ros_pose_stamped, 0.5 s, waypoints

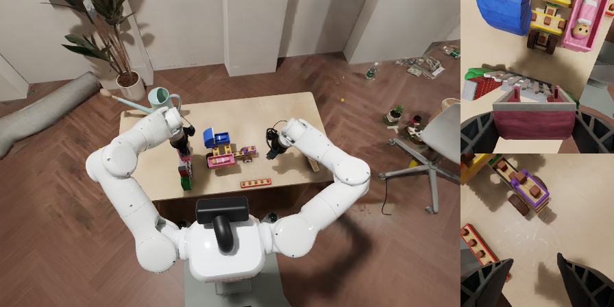R 457 -245 137, 10 29 -95, 79 -60 -10, 50. L 461 180 228, 3 -7 -100, -92 -39 0, 61. Camera -138 -21 1304, 46 -1 -89, -6 -100 -2
right_pose: {position: {x: 0.4568, y: -0.2445, z: 0.1372}, orientation: {x: -0.887, y: -0.433, z: -0.110, w: 0.112}}
right_gripper: {position: 0.0501}
left_pose: {position: {x: 0.4608, y: 0.1795, z: 0.2282}, orientation: {x: 0.833, y: -0.552, z: 0.031, w: 0.022}}
left_gripper: {position: 0.0608}

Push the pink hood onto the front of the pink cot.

right_pose: {position: {x: 0.4686, y: -0.3902, z: 0.0997}, orientation: {x: -0.963, y: -0.242, z: -0.110, w: 0.051}}
right_gripper: {position: 0.0516}
left_pose: {position: {x: 0.4310, y: 0.0470, z: 0.2434}, orientation: {x: 0.745, y: -0.666, z: 0.031, w: 0.031}}
left_gripper: {position: 0.0196}
